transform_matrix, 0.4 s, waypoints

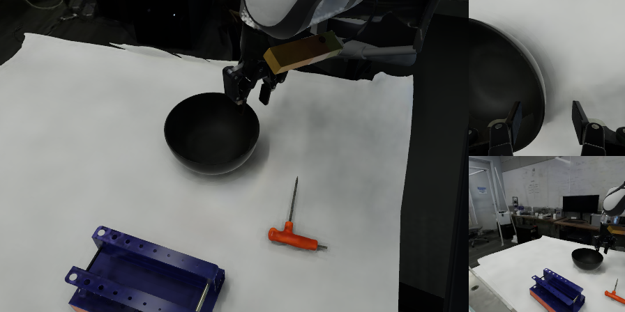R 563 -88 76, 6 13 -99, -50 -86 -14, 55. Camera 372 440 622, 25 -57 -78, -92 -39 0
matrix: 0.866 -0.495 0.064 0.563 -0.499 -0.857 0.129 -0.088 -0.008 -0.144 -0.990 0.076; gripper: 0.055

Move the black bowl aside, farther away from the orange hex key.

matrix: 0.867 -0.493 0.076 0.568 -0.499 -0.857 0.130 -0.083 0.001 -0.151 -0.989 0.052; gripper: 0.011
